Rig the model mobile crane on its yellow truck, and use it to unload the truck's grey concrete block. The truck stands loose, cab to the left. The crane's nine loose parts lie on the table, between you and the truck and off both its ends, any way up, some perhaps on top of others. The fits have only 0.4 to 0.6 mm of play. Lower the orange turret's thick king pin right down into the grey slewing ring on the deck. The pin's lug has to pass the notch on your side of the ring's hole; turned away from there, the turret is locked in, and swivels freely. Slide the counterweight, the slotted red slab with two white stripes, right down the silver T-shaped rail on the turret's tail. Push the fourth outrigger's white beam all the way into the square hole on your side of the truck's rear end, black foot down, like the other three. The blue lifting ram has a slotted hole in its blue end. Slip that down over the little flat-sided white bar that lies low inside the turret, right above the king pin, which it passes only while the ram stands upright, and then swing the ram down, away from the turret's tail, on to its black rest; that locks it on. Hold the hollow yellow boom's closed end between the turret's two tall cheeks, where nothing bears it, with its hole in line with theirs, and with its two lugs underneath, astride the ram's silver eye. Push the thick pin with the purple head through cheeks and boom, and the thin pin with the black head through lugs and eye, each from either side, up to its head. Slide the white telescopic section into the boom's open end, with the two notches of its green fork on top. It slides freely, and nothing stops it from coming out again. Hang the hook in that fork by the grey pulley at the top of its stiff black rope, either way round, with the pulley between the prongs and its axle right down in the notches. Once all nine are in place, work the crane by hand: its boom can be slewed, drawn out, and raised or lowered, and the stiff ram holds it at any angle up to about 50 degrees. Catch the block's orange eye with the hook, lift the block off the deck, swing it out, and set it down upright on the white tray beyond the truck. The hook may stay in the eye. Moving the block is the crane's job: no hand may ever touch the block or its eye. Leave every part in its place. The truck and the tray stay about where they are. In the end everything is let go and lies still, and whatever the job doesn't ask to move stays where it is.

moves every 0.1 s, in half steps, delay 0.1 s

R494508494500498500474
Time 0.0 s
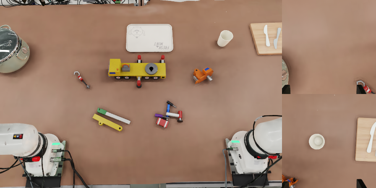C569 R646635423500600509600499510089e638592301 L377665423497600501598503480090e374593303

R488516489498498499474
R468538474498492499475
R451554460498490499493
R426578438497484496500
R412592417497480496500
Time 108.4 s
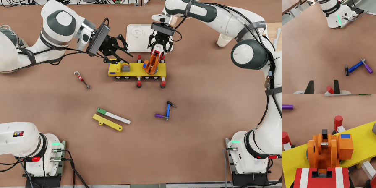C569 R522733394471569433408500540063e611653347 L490674353579554471446538425031e386586275

R498470499
R499470502
R504470502
R506472501
R507472499
R507472495
R506474494
R502474492
R499472493
R496472495
R498472499
R499474502
R500474500
R504474497
R504474497
R502474496
R502474496
R504474497
R504474497
R504476497
R504480497
R504488497
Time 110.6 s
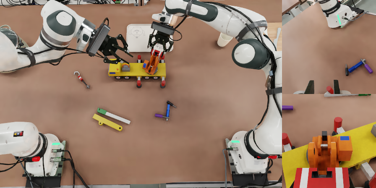C569 R522731394470569434408499540063e611652347 L490674353579554471446538425031e386586275

R502496496
hold
hold
hold
hold
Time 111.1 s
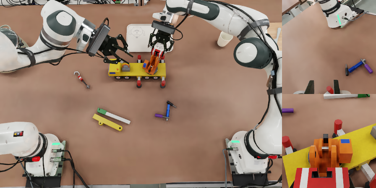C569 R523730394470568434409500541063e612650347 L490674353579554471446538425031e386586275

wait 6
R500508500500502500490
R501512498
R501520498
R501526498
R500530500
R500532500
R500532500
R500534500
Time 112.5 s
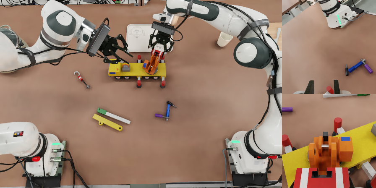C569 R523732393470568434409500542063e612651347 L490674353579554471446538425031e386586275

R500538500
R500538500
R500538500
R500540500
R500536500
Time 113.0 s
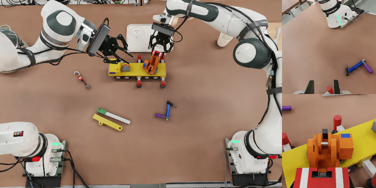C569 R523734393469568434410501543063e612652347 L490674353579554471446538425031e386586275

R500532500
R500528500
R500524500
R500522500
R500522500
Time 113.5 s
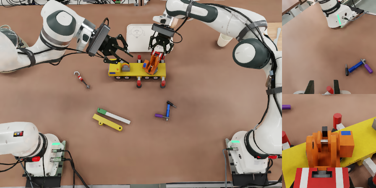C569 R523735393469568433410501543063e612653347 L490674353579554471446538425031e386586275

R500520500
R500518500
R500514500
R500506500
hold
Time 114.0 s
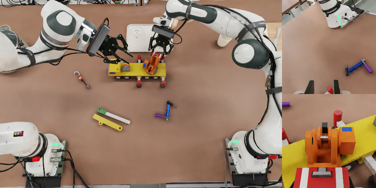C569 R523737393469568433409500543063e612654347 L490674353579554471446538425031e386586275

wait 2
R501500498500500500490
R501500498500500500514
R501500498500500500511
R501500498500500500511
R502498501500500500506
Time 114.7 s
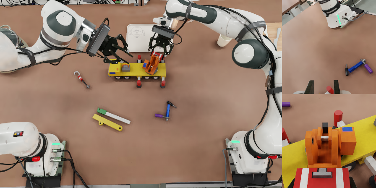C569 R523739392469567432409501542075e612654347 L490674353579554471446538425031e386586275

R500490513
R501484519
R501484519
R501486514
R502488508
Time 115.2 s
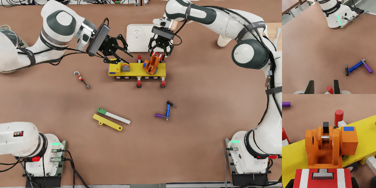C569 R523738393469567433409500542074e612654347 L490674353579554471446538425031e386586275

R503492504
R503496499
R505490503 L503508495498500504508
R510484507 L507516490498498508508
R516466525 L519540474498496517507
